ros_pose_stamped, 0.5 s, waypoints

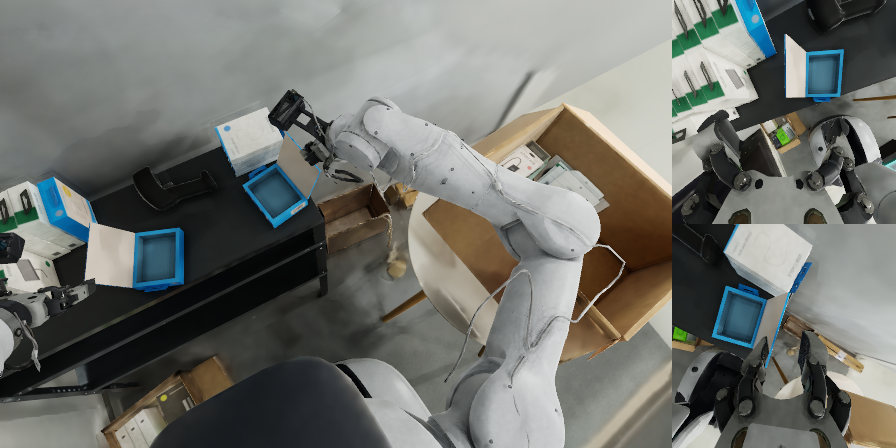R 584 -258 150, 59 20 -78, 45 -89 11, 43. L 516 275 212, 57 -12 -81, -37 -92 -12, 119. Camera 165 -83 862, 31 -18 -94, -49 -87 0
right_pose: {position: {x: 0.5841, y: -0.2585, z: 0.1503}, orientation: {x: -0.914, y: -0.236, z: -0.329, w: 0.024}}
right_gripper: {position: 0.0429}
left_pose: {position: {x: 0.5157, y: 0.2750, z: 0.2117}, orientation: {x: 0.931, y: -0.199, z: 0.305, w: 0.001}}
left_gripper: {position: 0.1190}

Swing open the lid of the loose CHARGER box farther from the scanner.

right_pose: {position: {x: 0.5348, y: -0.2850, z: 0.1960}, orientation: {x: -0.913, y: -0.237, z: -0.332, w: 0.022}}
right_gripper: {position: 0.0963}
left_pose: {position: {x: 0.5157, y: 0.2750, z: 0.2117}, orientation: {x: 0.931, y: -0.199, z: 0.306, w: 0.001}}
left_gripper: {position: 0.1201}
